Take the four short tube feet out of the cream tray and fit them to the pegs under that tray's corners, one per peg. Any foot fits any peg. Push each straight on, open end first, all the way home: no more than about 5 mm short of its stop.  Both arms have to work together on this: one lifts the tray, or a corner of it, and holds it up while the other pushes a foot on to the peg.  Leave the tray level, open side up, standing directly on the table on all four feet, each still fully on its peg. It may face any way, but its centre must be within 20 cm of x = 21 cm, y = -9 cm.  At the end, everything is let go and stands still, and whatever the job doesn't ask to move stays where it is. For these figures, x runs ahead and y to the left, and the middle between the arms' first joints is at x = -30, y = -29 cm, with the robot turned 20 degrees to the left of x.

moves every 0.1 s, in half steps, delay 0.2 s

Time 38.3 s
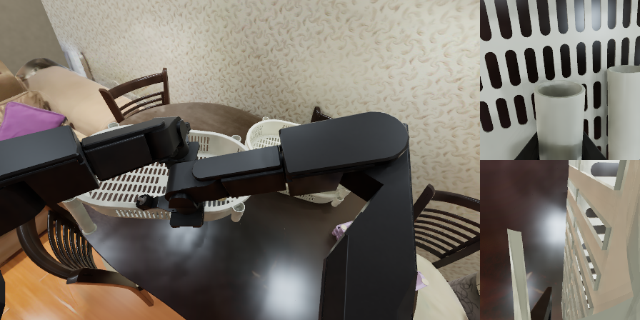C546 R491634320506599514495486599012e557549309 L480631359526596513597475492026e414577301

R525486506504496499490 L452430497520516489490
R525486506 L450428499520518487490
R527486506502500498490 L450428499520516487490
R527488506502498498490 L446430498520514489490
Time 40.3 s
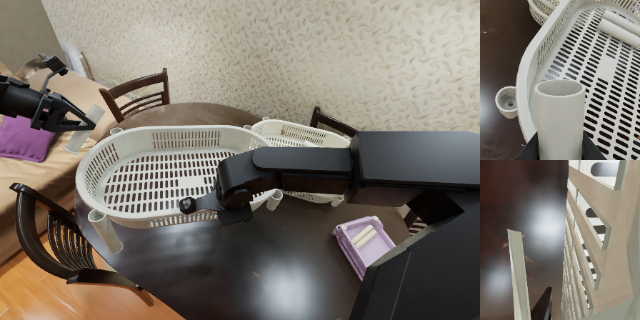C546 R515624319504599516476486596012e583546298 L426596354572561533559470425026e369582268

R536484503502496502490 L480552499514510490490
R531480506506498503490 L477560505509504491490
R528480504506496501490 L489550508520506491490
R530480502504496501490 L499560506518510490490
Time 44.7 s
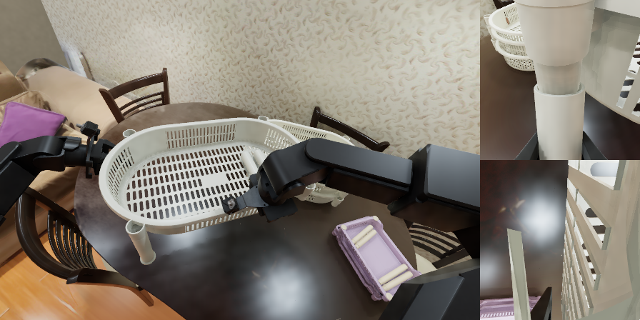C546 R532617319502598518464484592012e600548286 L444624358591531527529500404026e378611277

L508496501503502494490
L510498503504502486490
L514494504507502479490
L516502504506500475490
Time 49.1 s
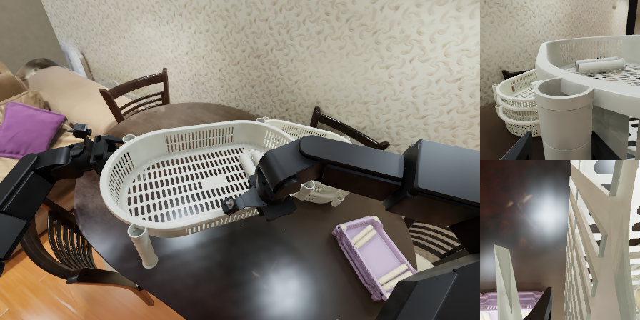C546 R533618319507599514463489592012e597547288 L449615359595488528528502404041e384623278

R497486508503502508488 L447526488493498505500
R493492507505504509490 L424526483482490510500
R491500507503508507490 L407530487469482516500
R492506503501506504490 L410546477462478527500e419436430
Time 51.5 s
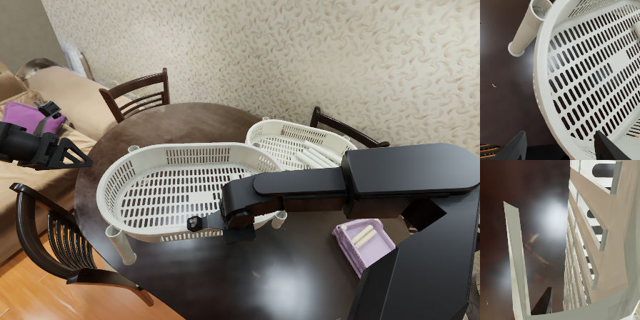C546 R517637314509599512482489598012e583554303 L426611339556577532583450475049e362585256

R477500503503502507490 L480536495461480521500
R477500505503502505490 L480534499463478521500
R475500503503500505490 L474536500463476521500
R477498505503500505490 L469542504469478516500
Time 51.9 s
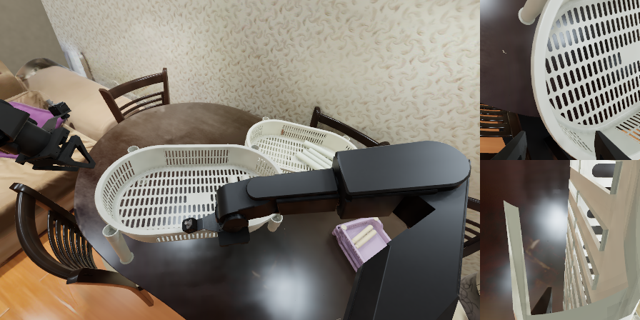C546 R515639313509599512484489598012e580555305 L428611336542589519591459492049e366578262

R481496505503500505490 L464546511478480513500e518468515
R481494507503502505490 L462550509478480511500e515470510
R481496507503500507490 L458546510478480513500
R481496505503500507490 L466546511479482509500
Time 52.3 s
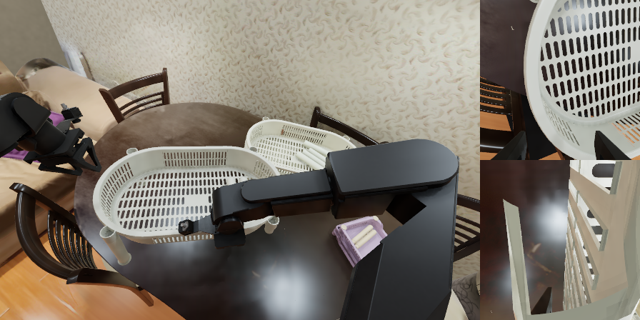C546 R513641313509599512485489598012e578556306 L429614335533594509594467503049e371572267

R485494508503500505490 L464542509485484506500
R485490508503500505490 L462532509491488505500e500498500
R487490508503500505490 L461528507492488503500e497500495
R487488508503500505490 L459528506492486503500
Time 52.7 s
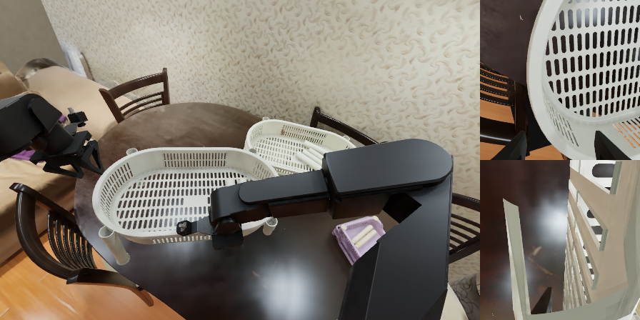C546 R512642313509599512485490598012e577556307 L430616335530595505595470507049e373569269

R487490508503500505490 L460532509492486503500
R487488508503500505490 L461532507492488503500
R489490507503500505490 L469526504492490501500
R493492505 L478522501494494499500
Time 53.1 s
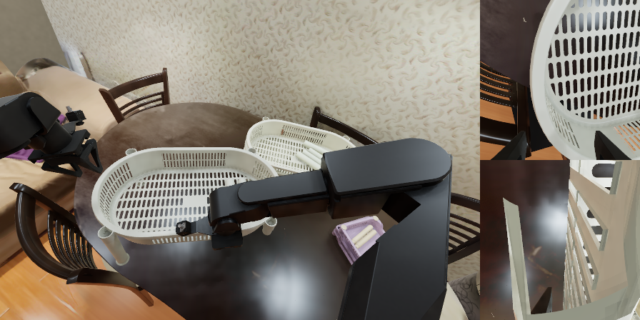C546 R512641313509599512485489598012e577556307 L428616336529596506595471509049e374568269

R497496504 L488514500
R497498504 L494508499
hold
hold
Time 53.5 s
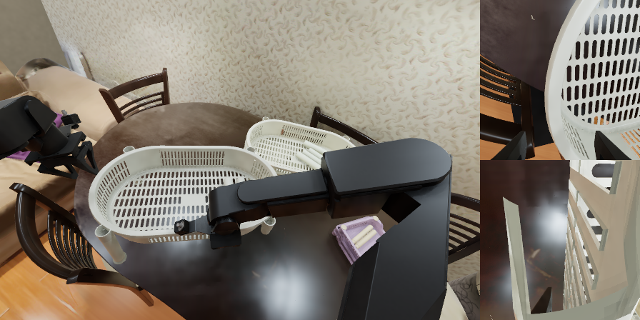C546 R511641313507599513485489598012e577556307 L425618337529596504595471513049e373569269

hold
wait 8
L508524501
L516548502498498500500
L525564497494500499500
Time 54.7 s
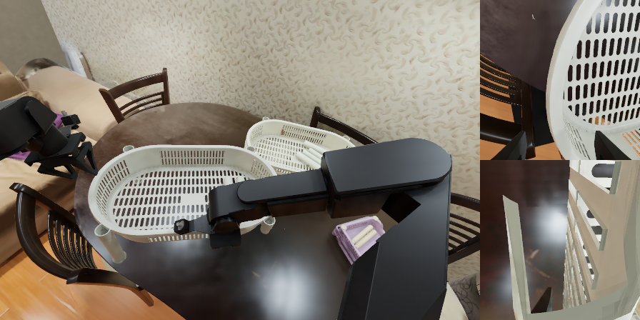C546 R511641313507599513485488598012e577556307 L425619337529596504595471513049e373570269

L531560496494504499500
L537554497496506499500
L537556497496504499500
L533550495
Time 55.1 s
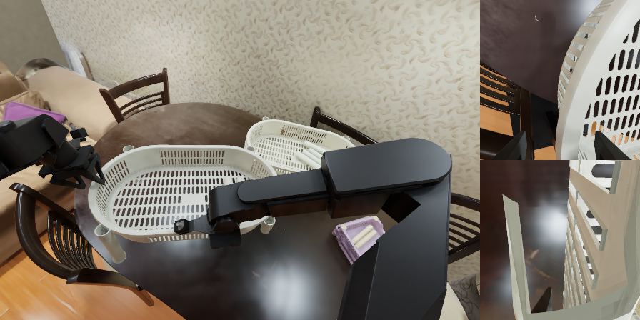C546 R511641313507599513485488598012e577556307 L427632338528596503594471516049e374576272

L531544494
L527530496
L525520495498506498500
L521506495498506498460
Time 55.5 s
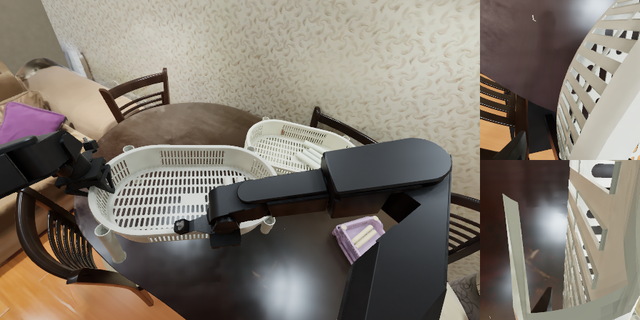C546 R511641313507599513485488598012e577556307 L429642338528596502594472517049e375580275

L519500497500504498460
L519498497500504498465e503508505
R506500499 L510498497500502500485
R506502499 L508494499500500498490
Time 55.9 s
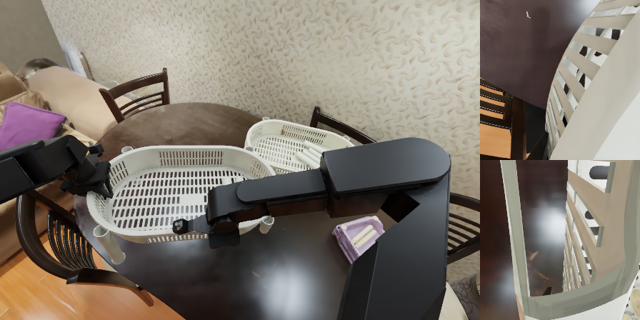C546 R510640313506599513485488598012e576556307 L431643337529596500595472515013e375582276

R506502499 L508492499502500498490
R506502499 L508492499500502498490
R504502499500500500526 L506492501
R504502499500500500526 L506492503
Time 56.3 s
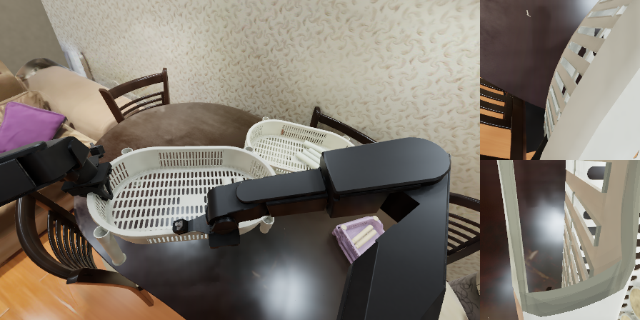C546 R510640313507599514485488598012e576556307 L431644337529596500595472516010e375582276

R505500497500500500522 L506492503
R504500499 L506494503
R504500501 L504498501
hold
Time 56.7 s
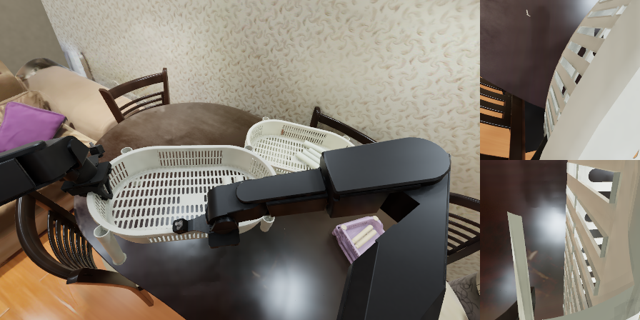C546 R510640314507599514485487598037e576556307 L432643337529596500595471516010e375582276

hold
R501472494
R497442490
R493438493
R489436494
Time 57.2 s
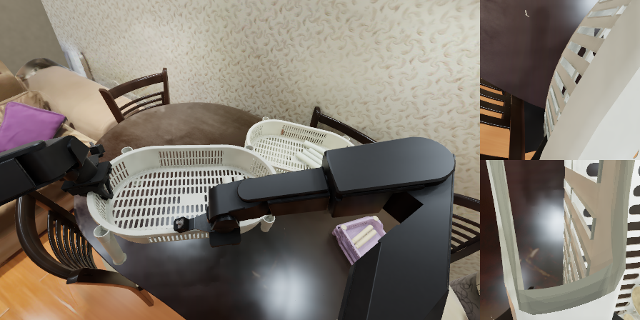C546 R511638313508599513486488598037e577554306 L432643337529596500595471516010e375582276

R492434487
R489438494
R490456513503516507500e496460473 L500498500
R497470524501534508500e495466477
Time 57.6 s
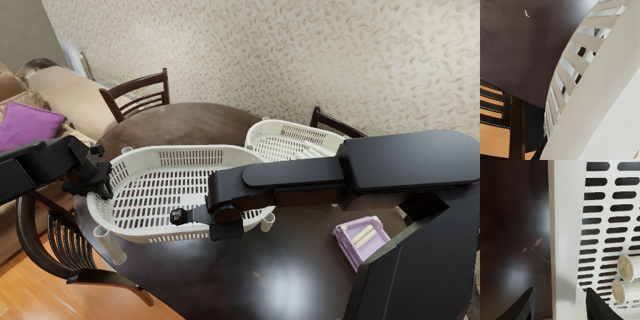C546 R510624311507599514485487598037e579546300 L432643337529596500595471516010e375582276

R504478541503540505500 L500498502502500500490
R503492539501538506500
R504502541499538506500
R504504541499538508500
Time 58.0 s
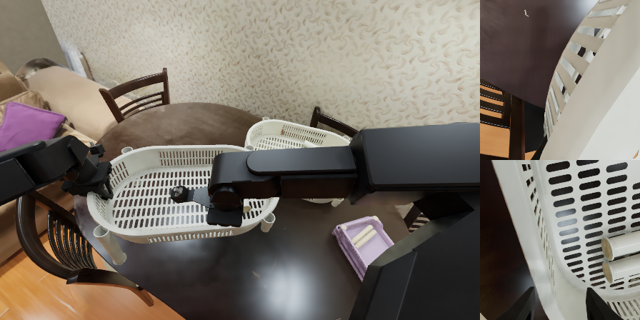C546 R510619316506599514508486599037e579542297 L432643337529596500594471515010e375582276

R506506545499540508500
R508512544499540508500 L498498500
R508518546499540508500
R508524546497540508500 L498498500502500502490
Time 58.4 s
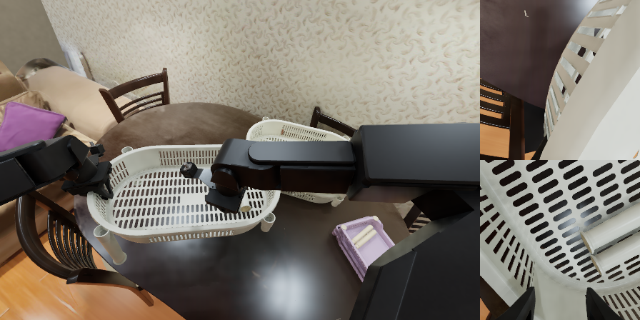C546 R511618325504599515538484591037e579542297 L432643337529596500594471515010e375582276

R509530550497540508500
R509532554497538508500 L498498498
R507532548497538508500e496540528 L496496497504500501490
R504528543499540508500e498540528 L496492499
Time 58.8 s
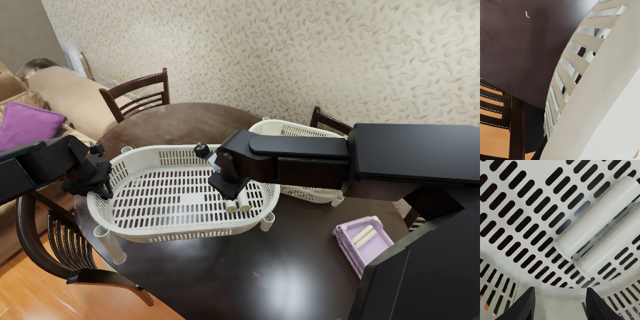C546 R513621335502599516563487577037e579545299 L432643337529596501595471516011e375582276

R494518527498536512500 L494492497
R493506521498536512500 L492492499
R494506517499536510500 L492492501504500501490
R492510517499536510500 L494492501
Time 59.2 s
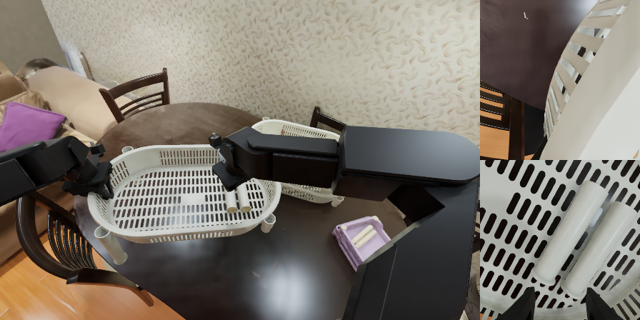C546 R514624342501599516581490558037e579549302 L432643337529596502595471515011e375582276

R488516516499536510500 L496492499
R485516518499534510500e496552530 L496492499
R482522512497524508500e496556530 L496492501
R477528505495512507500 L495492503
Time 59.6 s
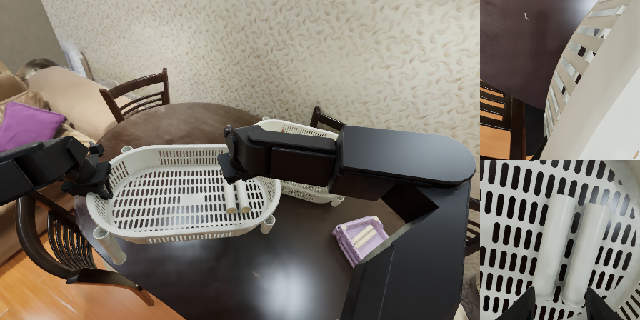C546 R517623346500598518595494532037e579552304 L432642337529596502595471514011e375582275

R483522504495510505500 L497494504
R483518506497510506500 L498496502
R481524503497510504500
R482526501495508503500e489540521
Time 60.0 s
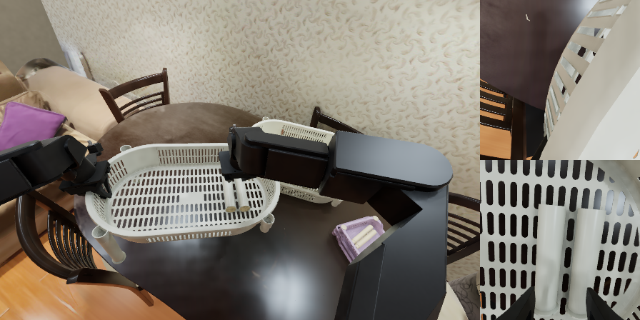C546 R516626349498598518598498520037e579559307 L431642337529596503595471514011e375582275

R478518497e491536519
R478516497
R482510495
R484508498
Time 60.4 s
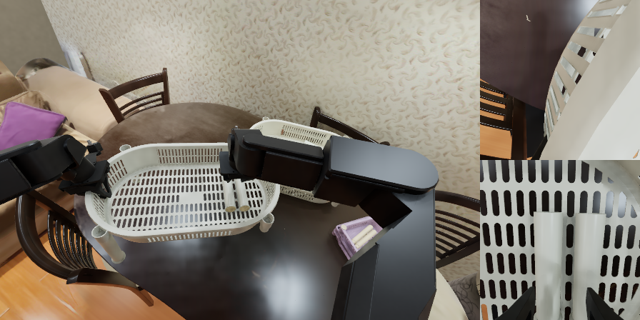C546 R516628350498598518599499514037e579563309 L431641337529596503595471514011e374582275

R484508496
R484508496
R486508496
R490504499
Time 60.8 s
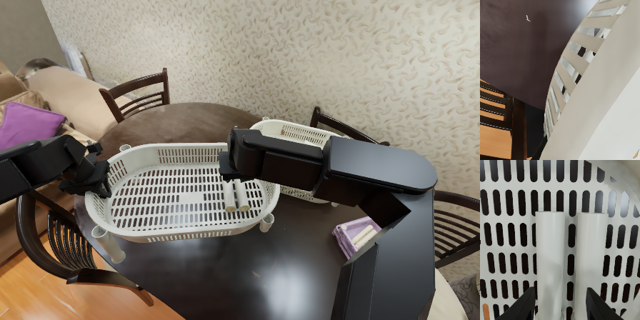C546 R515629349497598517599500514037e579564309 L431641337529596503595471514011e374582275

R496502499
hold
hold
hold
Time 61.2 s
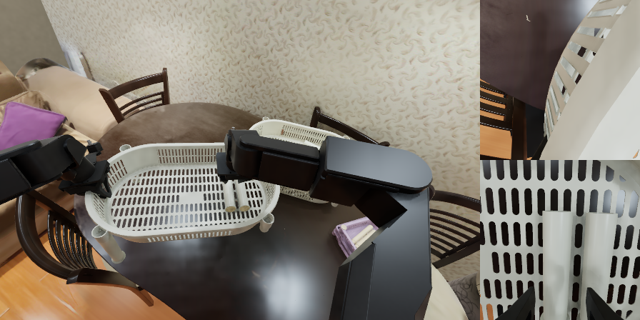C546 R514630349497599516599500515037e578565310 L431641337529596503595471514011e374582275

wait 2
R496520501501502496500
R493538505501504494500
R492536503
R499532504
R505528509
R505532507501502496500
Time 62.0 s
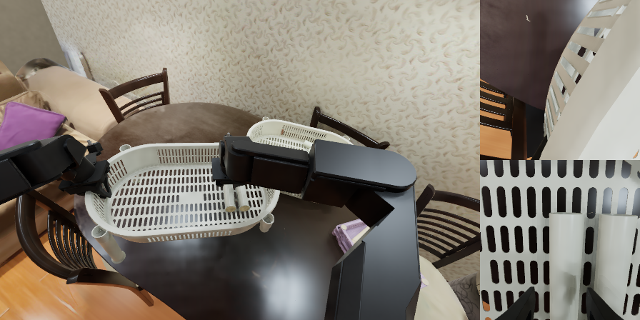C546 R512635349499599516599499514037e575568312 L431641337529596503595471514011e374582275

R503520505
R504514503
R507516505
R507522505
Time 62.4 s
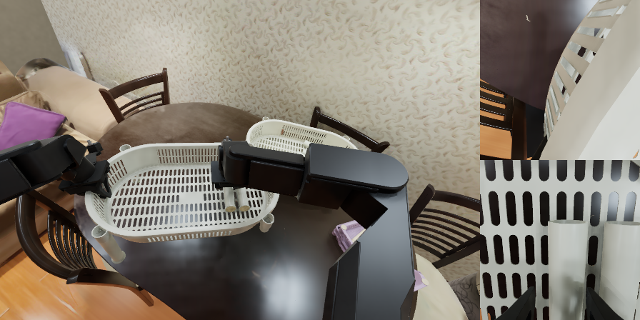C546 R512638350500599517599498514037e574571313 L431641337529596503595471514011e374582275

R507522505
R508516503
R508514503
R505516505
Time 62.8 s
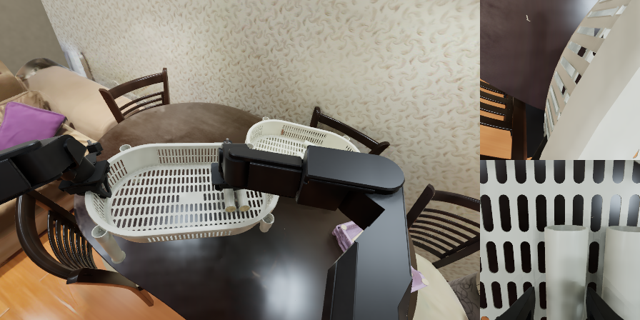C546 R512641351500599517599498513037e574572314 L431641337529596503595471514011e374582275

R508514503
R506510501
R506504503
R506506501
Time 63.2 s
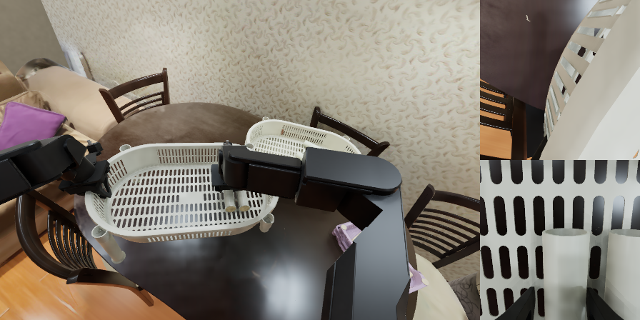C546 R512643351500599517599498513037e574573314 L431641337529596503595471514011e374582275

R506506501
R506504501
R506504501
hold
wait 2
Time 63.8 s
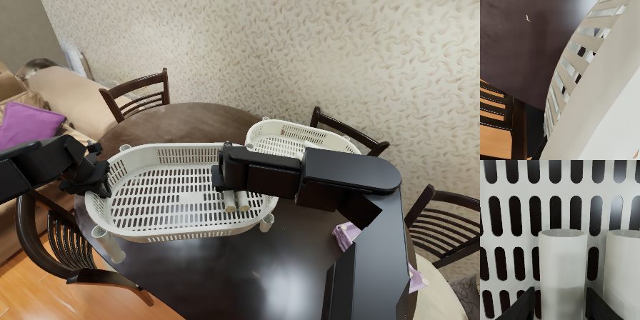C546 R512643351501599517599497513037e574573314 L431641337529596503595471514011e374582275

hold
R502500502500500500463
R500500502500500500463
R502498500500502500475
R500500500500500500475
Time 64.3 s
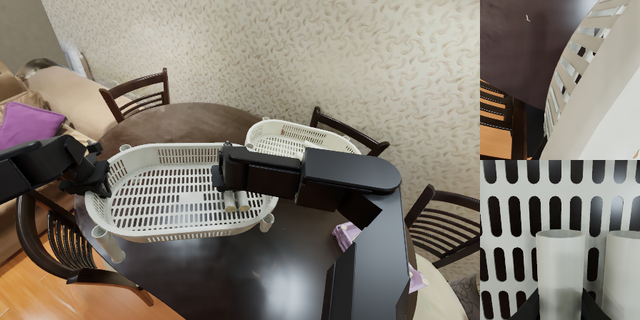C546 R513644351501599517599497513026e574572313 L431641337529596503595471514011e374582275

R498500500500500500475
R501470496504498503490 L500498500
R499440492509494505490 L500496502500498502490
R499412492515492506490 L500496502
R508402489519490511490 L502496502
R516406486521490511490 L502498502
R521412481521490511490 L502496502
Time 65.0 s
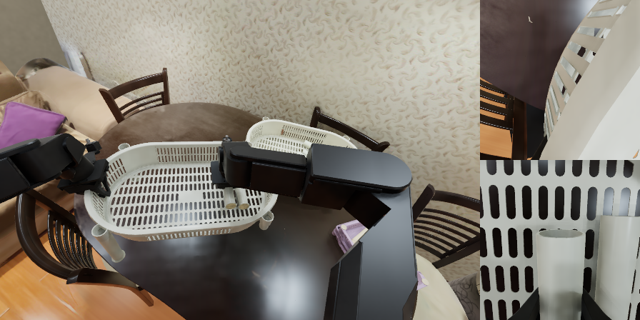C546 R512633350498597523598498517026e577568311 L431640338528596504595472515011e374581275

R523414477523490511490e564482459 L499496504500498502490
R530418474524488514490e573490452 L499496506
R535426465520488513490 L499496506
R546432462522488513490 L501496506500498500490
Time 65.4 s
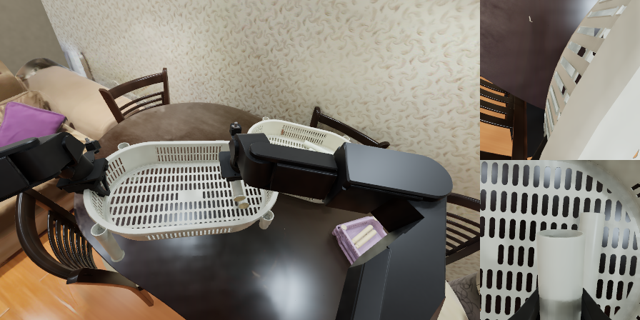C546 R515621347491593535597500523026e586564305 L430640338528596504595472516011e374581274

R548436460524486514490 L501496506
R559448458523488511490 L501494506500496502490
R560458458525490512490 L501492508
R561468454524488514490 L503492508
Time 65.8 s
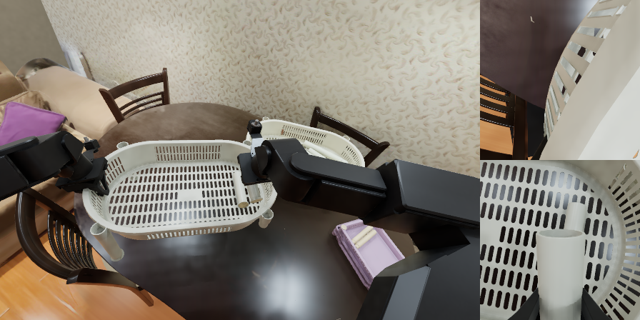C546 R524611341481587545595504532026e601564294 L430639338527596504595473517011e375580274

R566480451522488513490e591552402 L505494509
R569498455522492513490e586560395 L503494510500498500490
R563524454518490513490 L500494512500496502490
R563532452517490510490 L498494512
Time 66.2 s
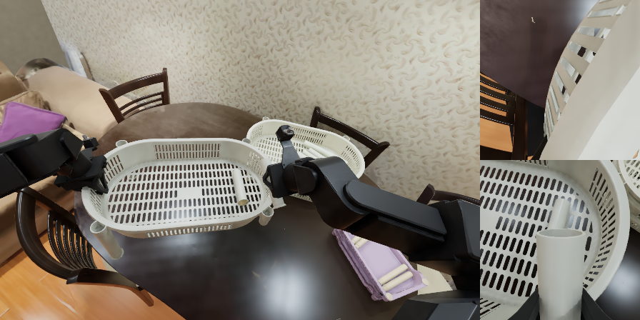C546 R535605334470576557591506541026e618570277 L430637338527596504595473517011e375579274

R558540460519494511490 L498494512500496500490
R551552465519494511490 L498494512
R544570462513492508490 L498494512500494502490
R539576469513494508490 L498492512
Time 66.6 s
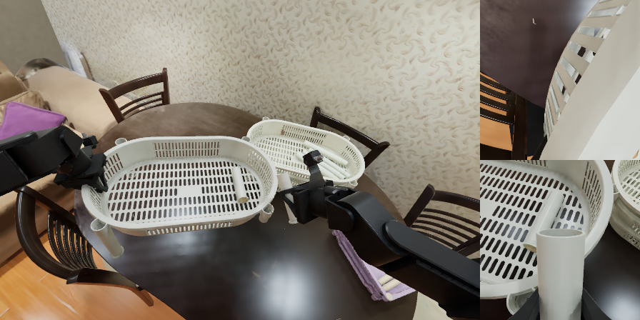C546 R546612327457561566586506551026e630580254 L429636338526596505595474518011e375578275

R526580475513494510490 L500492512
R521584479511492510490 L501494510
R514584488511494510490 L498496512500496500490
R512584500511498510490 L498494512
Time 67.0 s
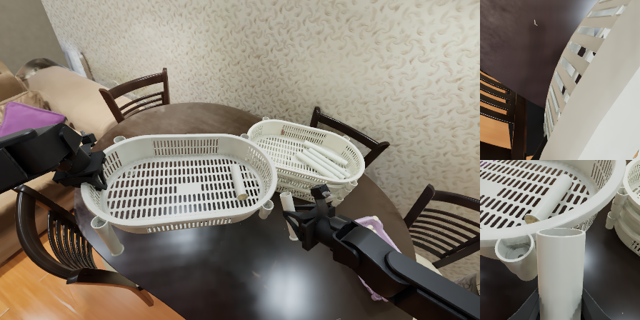C546 R548625322446548569580504560026e632582244 L429635339525597505595474520011e375578275

R498586500511494508490 L498494512502496502490
R481576503509492507490 L500494512
R471562508507490507490 L503496510
R474544510507492505490 L503498508
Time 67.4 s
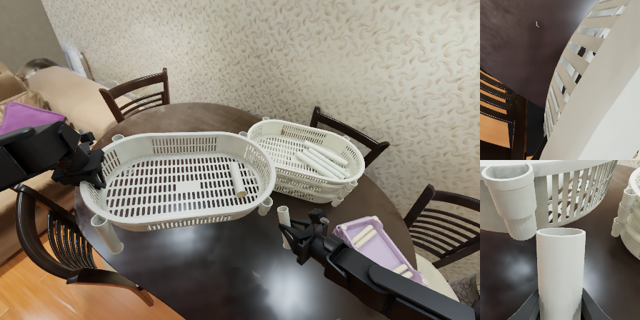C546 R548639323440535572578503563026e631583249 L429634340525597506594475521011e376577275

R482538510506496503490 L501498508
R487528506504498503490 L499498510500496500490
R485518506502496502490 L499498508
R486508510504498501490 L499498508
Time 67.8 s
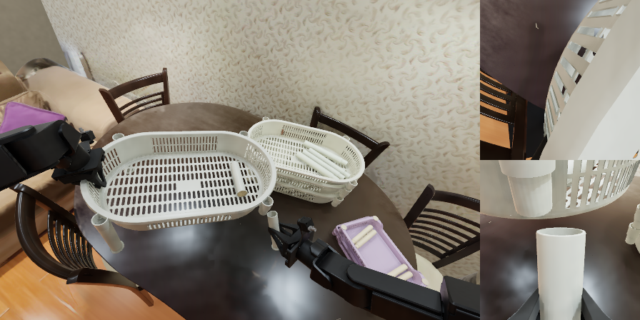C546 R544646325436529571575502566026e629586259 L429633340524597506594475521011e376577275

R486506510504498501490 L501498510
R483506506e496516514 L501498510
R487506508502498502490e496516512 L501498508
R486496512505498505490 L499496504
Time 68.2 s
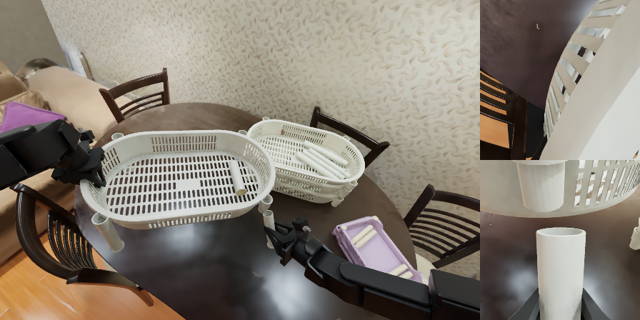C546 R542647326435527571574501567026e628588263 L429633340524597506594475522011e376577275

R486492514506498503490
R490492511
R495492505
R499492506
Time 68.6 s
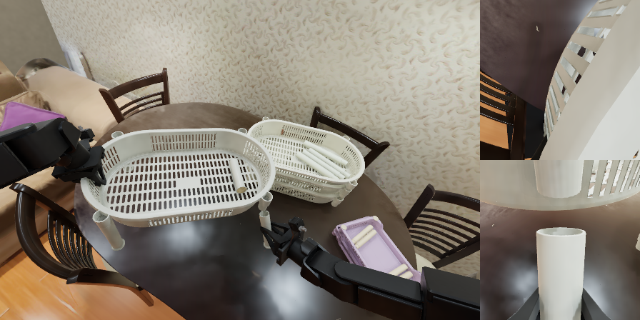C546 R540648327434526570573501568026e627590265 L428633341524597507594475522011e376576276

R497492506
R499494506
R497492506
R497496504
hold
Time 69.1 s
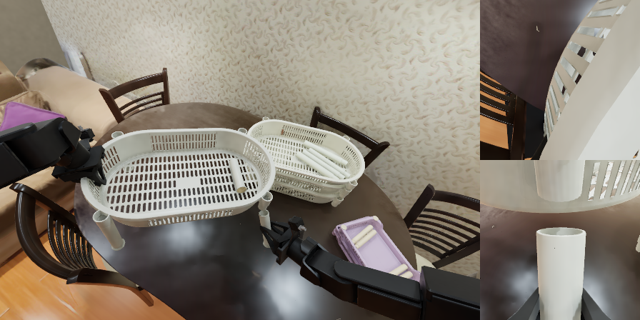C546 R540648328434525571573501568026e627590265 L429633341524597507594475522011e376576276

hold
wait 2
R498490500
R496480501502500500490
R494472501
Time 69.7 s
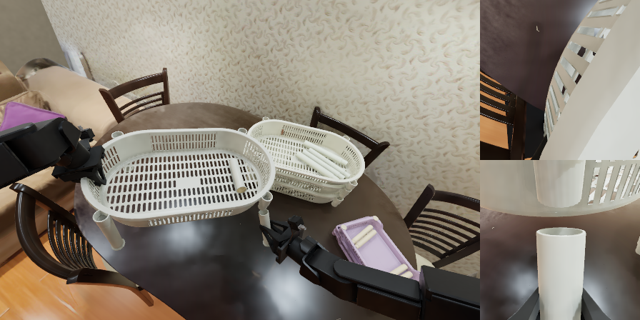C546 R539647328434525571573501568026e627590265 L429633341524597507594475522011e376576276

R494470501
R496468501
R497468504
R495474505
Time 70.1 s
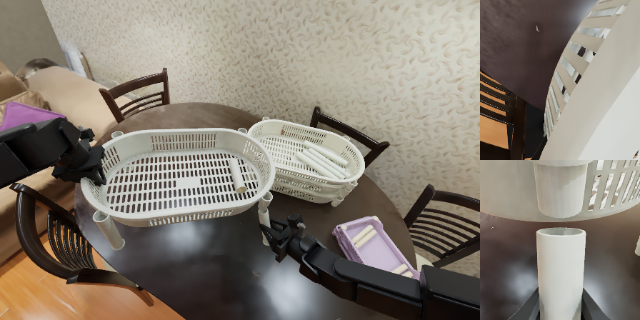C546 R539645328434525571573500568026e627590265 L429633341524597507594475522011e376576276

R493478507
R493480509
R489482508
R489482508505498505490
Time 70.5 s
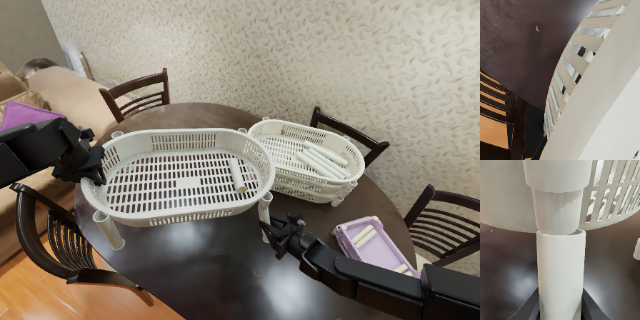C546 R539644329434525571574500568026e627590265 L429633341524597507594475522011e376576276

R491484509509498507490
R493486509514500512490
R491494509516500514490
R489502505518498517490 L502502498
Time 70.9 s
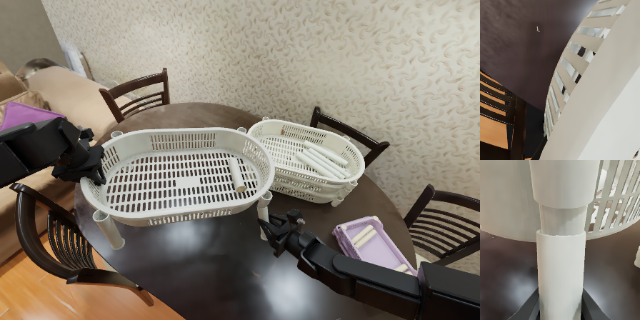C546 R537641331433517572573500568026e626591267 L428633341524597507594475523011e376576276

R489504505518498519490 L502502498
R491506505518498517490
R491506505518500517490
R493504503516500516490
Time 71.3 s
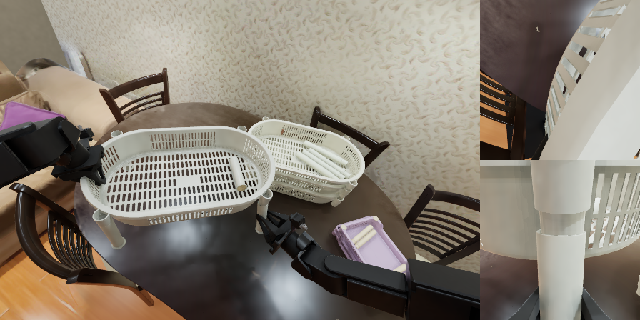C546 R535639333432496573573500568026e624595271 L428632341524597507594475523010e376576276

R493504503514498514490
R498496502507500507490 L498504498497498508490
R500492502 L494506497496498516490
R500488498 L498502500498500512490
